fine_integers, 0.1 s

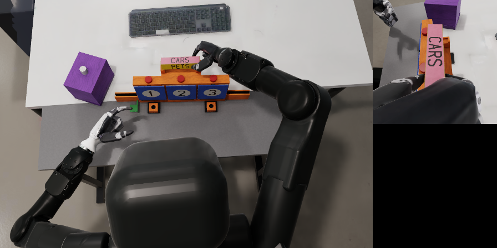R 555 -48 230, -8 72 -69, 99 -2 -14, 28, tips -22 91 167, -23 139 175, -27 102 120, -46 104 116, -64 103 111. L 374 151 198, 7 -98 18, 100 6 -5, 68, tips -7 77 167, -7 158 176, 7 100 122, 26 105 118, 44 108 116. Camera 55 -34 1146, 31 1 -95, -2 -100 -2
55468,-4839,22986,-17763,-16472,-6115,2752,-2185,9053,16705,-2295,13853,17462,-2690,10165,12019,-4556,10391,11587,-6393,10258,11118,37352,15064,19773,10099,11368,-12693,6806,-664,7650,16696,-666,15819,17635,661,9955,12187,2569,10517,11788,4426,10830,11551

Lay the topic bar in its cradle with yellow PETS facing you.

55557,-4820,22514,-17718,-16342,-6167,0,-2185,9050,16706,-2294,13846,17461,-2691,10164,12024,-4554,10393,11581,-6389,10260,11108,36782,16617,18856,10774,12014,-12247,7487,-664,7650,16696,-666,15819,17635,660,9956,12181,2568,10517,11787,4426,10830,11551
